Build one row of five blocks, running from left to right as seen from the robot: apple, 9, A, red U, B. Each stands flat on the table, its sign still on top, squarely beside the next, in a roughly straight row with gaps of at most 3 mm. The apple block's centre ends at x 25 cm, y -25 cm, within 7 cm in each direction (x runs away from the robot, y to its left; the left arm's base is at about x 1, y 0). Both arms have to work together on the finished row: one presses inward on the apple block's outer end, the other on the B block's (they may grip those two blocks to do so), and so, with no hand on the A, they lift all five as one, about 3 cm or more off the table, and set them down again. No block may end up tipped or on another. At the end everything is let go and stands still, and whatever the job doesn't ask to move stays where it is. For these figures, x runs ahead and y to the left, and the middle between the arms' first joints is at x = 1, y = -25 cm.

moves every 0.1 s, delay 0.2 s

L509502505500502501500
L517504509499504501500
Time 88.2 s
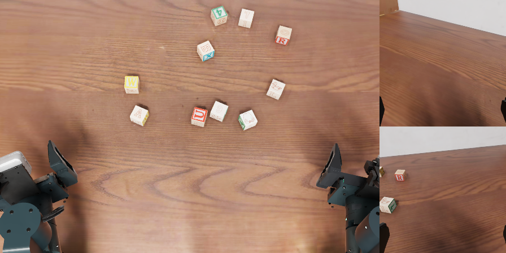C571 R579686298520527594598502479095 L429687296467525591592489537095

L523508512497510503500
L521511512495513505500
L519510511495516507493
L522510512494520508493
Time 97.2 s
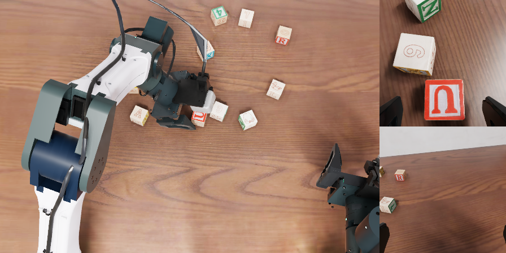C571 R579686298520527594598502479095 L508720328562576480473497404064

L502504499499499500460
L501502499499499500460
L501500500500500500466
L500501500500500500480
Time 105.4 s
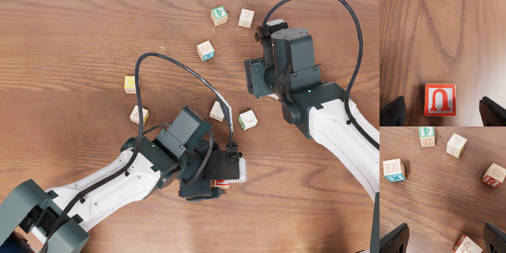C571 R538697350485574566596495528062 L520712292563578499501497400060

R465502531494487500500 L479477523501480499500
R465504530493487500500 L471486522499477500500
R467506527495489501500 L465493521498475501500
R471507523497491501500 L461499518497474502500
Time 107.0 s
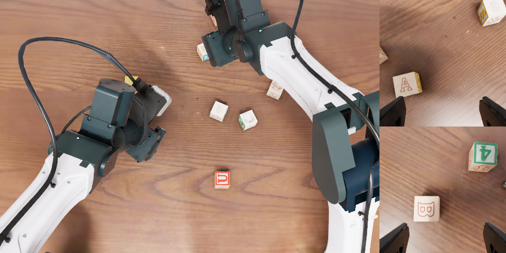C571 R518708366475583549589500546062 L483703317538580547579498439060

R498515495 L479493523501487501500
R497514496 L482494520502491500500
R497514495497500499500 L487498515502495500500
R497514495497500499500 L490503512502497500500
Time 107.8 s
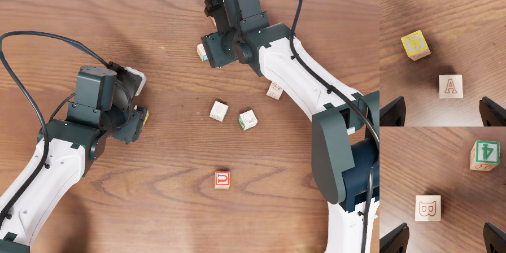C571 R518708365474583549589500546062 L472704325526580554591499458060

R498513496 L500509497
R499509497 L501509497
R500504499 L503509497
R500504499 L504510497
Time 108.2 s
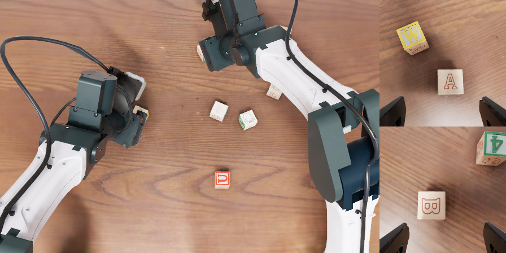C571 R517711364475585547588501547062 L472707324526581553591499458060

R500503499 L502508498
R499503499 L500506499
R499503500 L499503499
R500503500 L499503500
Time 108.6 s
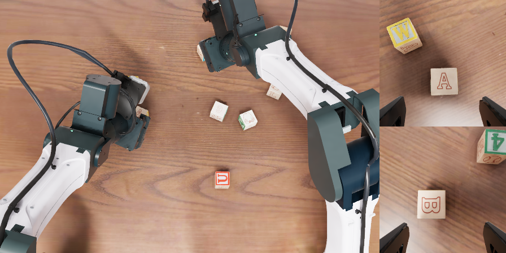C571 R517712364475585547589501546062 L473709323527581552590498457060

R500503500 L499502500
R500502500 L499502500
R500503500 L499502500
R500503500 L499502500
R500503500 L499502499
R500503500 L499502499
R500503500
R500503500
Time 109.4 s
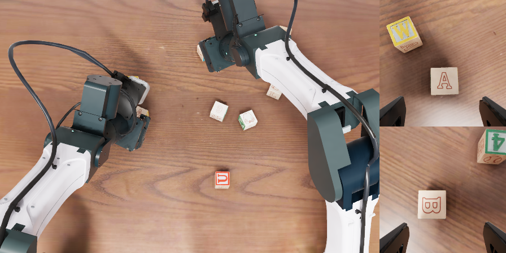C571 R517712364475585547589501546062 L473710323526581552590498457060

R500503499
hold
hold
hold
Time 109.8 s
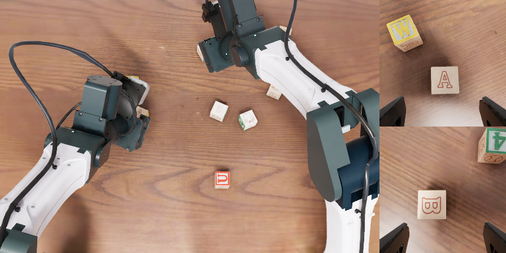C571 R517712364475585547589501546062 L473710323526581552591498458060

hold
R497505502501500500500 L501508502
R493510504503500501500 L503516504
R489518505504500502500 L503524505501499499500
R488524504505500502500 L503527506502499498500
R492524502504500502500 L503525504502498499500
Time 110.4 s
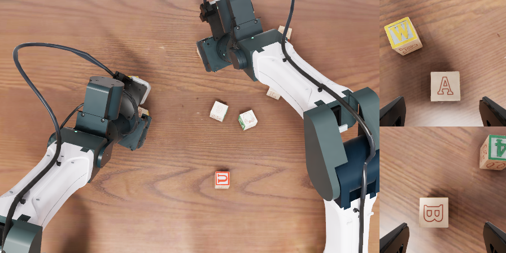C571 R515713366473582550589500547062 L474713325526580554591499458060

R496522500503500502500 L503523502501498499500
R499515501 L502517501
R499511501 L500513501
R499505501500501500460 L500507500499500500460
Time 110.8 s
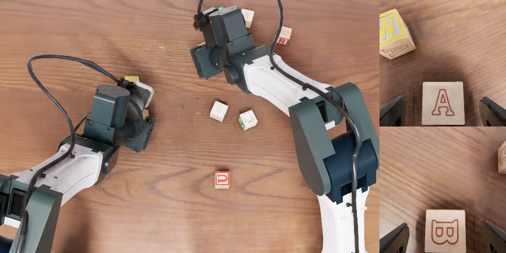C571 R511721367471578555588500547062 L475721327527577557591499459060

R499502500500501500460 L500503500499500500460
R500500500500500500469 L500501500500500500471
R500500500500500500480 L500500500500500500480
R501500501500500500481 L500501500500500500480
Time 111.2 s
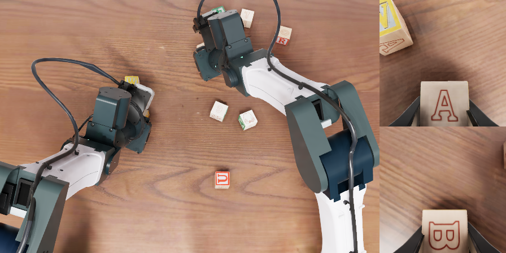C571 R511723367471578555588500547029 L475723327526578557592499460030

R501500501500500500481 L500501500500500500480
R499479505502500501490 L501484503501500500490
R497458508505500502490 L502467506503500499490
R498436506506499502490 L507452504505503498490
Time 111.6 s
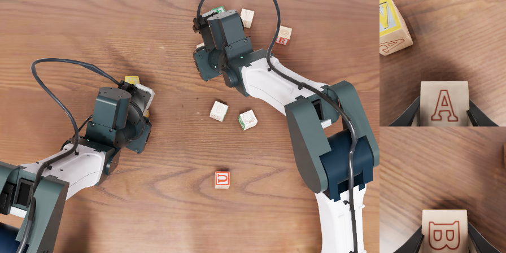C571 R511723367471579555588500547029 L475723327526578557592499460030

R499414505508497503490 L513439508509506497490
R497416511511497505490 L514448511509506497490
R494428516513497506490 L511464512508505498490
R506447502509495504490 L512477505506509498490
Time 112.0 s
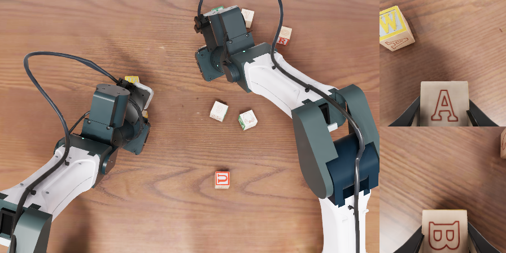C571 R512717364473582551588501547029 L476715324526579555591498459030

R519461486505492502490 L515478498505514499490
R527461476504489501490 L520475495505518498490
R530465473504488501490 L522475494506520498490
R527471470505486502490 L523477495506520498490
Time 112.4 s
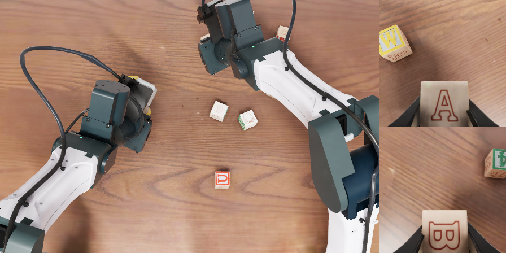C571 R514708362469579553587500550029 L478711324530578555589499454030

R524479466504485502490 L523478494506521498490
R515480476504487502490 L519479497506517498490
R514477478505486503490 L520478497507517497490
R516475474506485503490 L521477495507519497490
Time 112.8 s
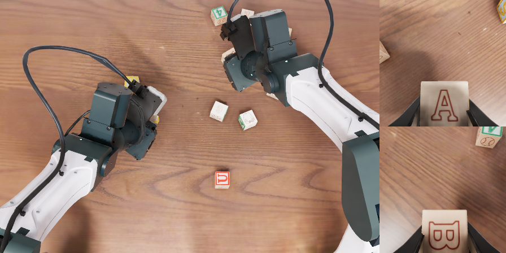C571 R525706352466580549582500557029 L482710320538578549580499440030

R520475470506484503490 L522478493506520497490
R520475468506483503490 L523478492506521497490
R519476466506483503490 L524478493507521497490
R518479466506483503490 L524476494508521496490
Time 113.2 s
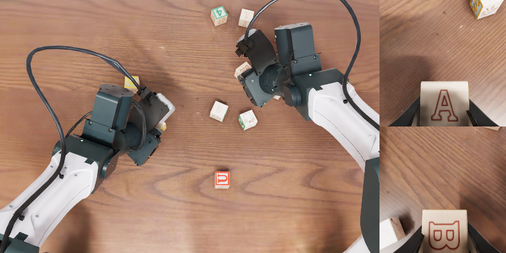C571 R532705343460580545576501565029 L486710316545578543571498429030

R518479466506482503490 L524478493507521496490
R519479466507482503490 L524481492505522497490
R518480467507482503490 L524483491505522497490
R518480467508482503490 L524485491504523497490
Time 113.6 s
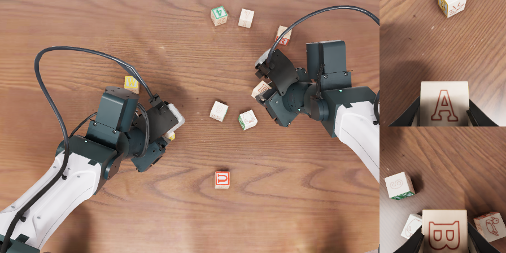C571 R541704331455580539568502574029 L490709312552578535558498418030

R518481467508481503490 L524490488503523497490
R514482473508483503490 L522491490503521497490
R512482475510483503490 L525488488503523496490
R512483474509484503490 L527486486504525496490
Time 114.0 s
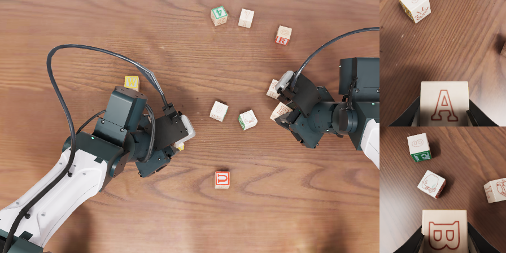C571 R550703320450581532558504581029 L495710307557579524542498409030

R512484476509487503490 L530485484504528495490
R509485482510489503490 L530486483504529495490
R505487486509491503490 L529488484504525494490
R503489488508493503490 L528490485505520494490
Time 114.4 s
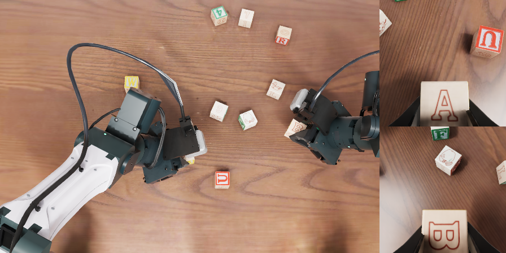C571 R556702312447580527549503587029 L501710301560579510521496402030

R501493490507495503490 L522499486503513494490
R500494492506496504490 L516505489502508495490
R498494494505497504490 L508508489499505497490
R496496497505497504490 L503512486497503499490
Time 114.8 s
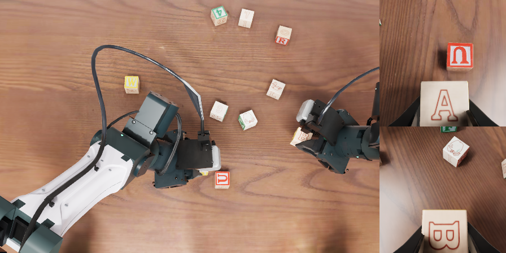C571 R558703308446580527545501589029 L508710297563578502504499400030

R494498498504498504490 L503510490498502498490
R494498499504498503490 L502510491497501499490
R494497500503498503490 L501508493497501499490
R494498500503498504490 L501504495
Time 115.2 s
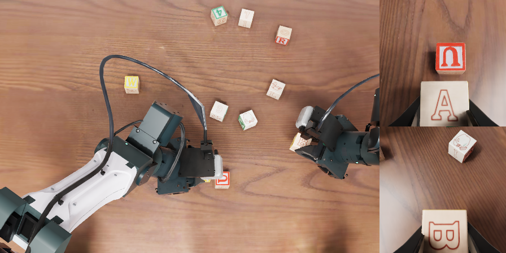C571 R558705306445579526544501590029 L509715294563577500501500400030

R493499500502498504490 L501500497
R492502499501498504490 L502499497
R492502499501498504490 L502498498
R492500499501498504490 L502498498
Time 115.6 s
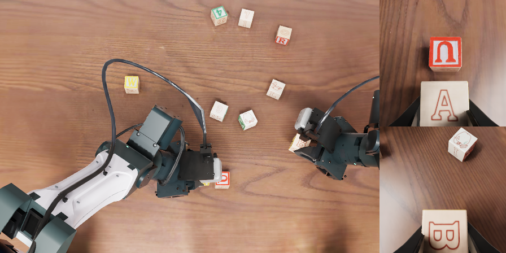C571 R558707306445579527544500590029 L509717293563578500501499400030

R493497499501499504490 L502498497
R494495500501499504490 L502498498
R495495500501499504490 L502498498
R495494500501499504490 L502498497
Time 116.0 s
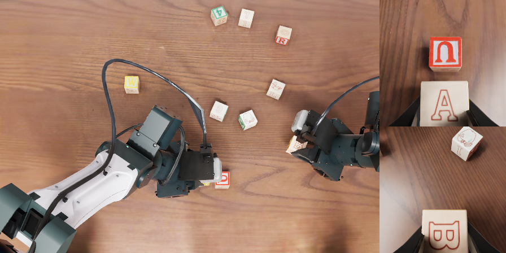C571 R557709306445579526543501590029 L509717293563578500501499400030

R495494500501499503490 L502498498
R495493500502499503490 L502498498
R495493500502499503490 L502498498
R496493500502500503490 L502498497
R496494500502500503490 L502498498
R496493501502499503490 L502498498
R496493501502499503490 L502498498
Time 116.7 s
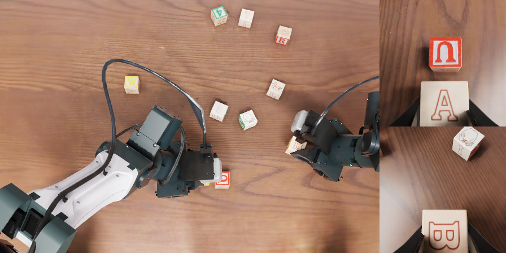C571 R557709306445579525543502590029 L509717293563578500501499400030

R496492501502499503490 L502498498
R496492501502499503490 L502498498
R496492501502499503490 L502498498
R496492501502499503490 L502499498
R496492501502499503490 L501499499
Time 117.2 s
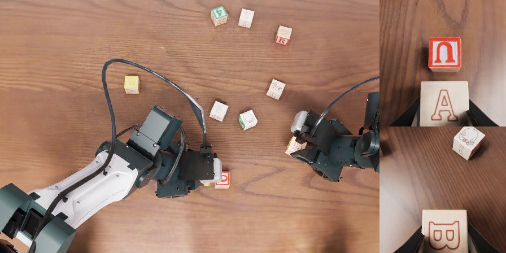C571 R557709306445579525543502590029 L509716293563577499501498400030

R496492502502499503490
R497493502503499503490
R498493503503499502490
R499494502
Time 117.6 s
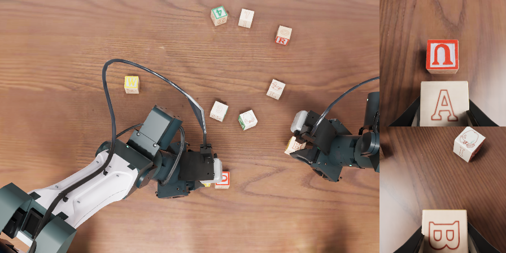C571 R556709306444579525543502590029 L509716292564577498500498400030

R499495502
R499495502
R500495502
R500495502
R500495502
R500495502 L502505500
R500495502 L503509500
R500495502 L503511500
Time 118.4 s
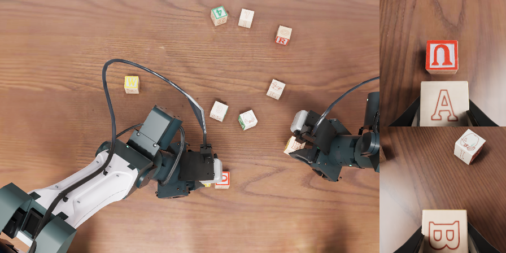C571 R556709306443578525543502590029 L510716292564577498500498400030

R500495502 L502511497
R500495502 L503510498
R500495502 L503510498
R500496503 L503510498
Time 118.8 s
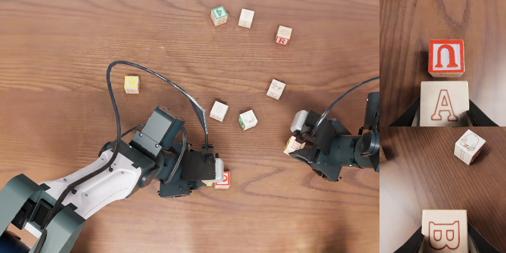C571 R556708306442578525543502590029 L511719293565576499500498400030

R501496503 L502509498
R501497502 L502509498499500501490
R501497502 L501506498
R501497502 L501504498
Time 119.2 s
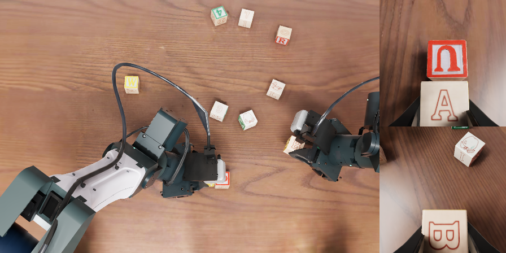C571 R555708306442577525543502590029 L512721293565576498500498400030

R501497502 L500502498
R501497502 L500502499
R501498502 L500502499
R501498502 L500502499
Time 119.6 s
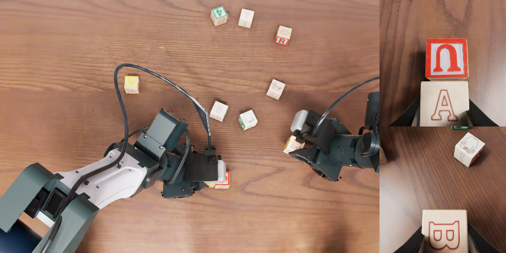C571 R555708306442577526542502591029 L512722293565576498499497400030

R500499502
R500499502
R500499502
hold
hold
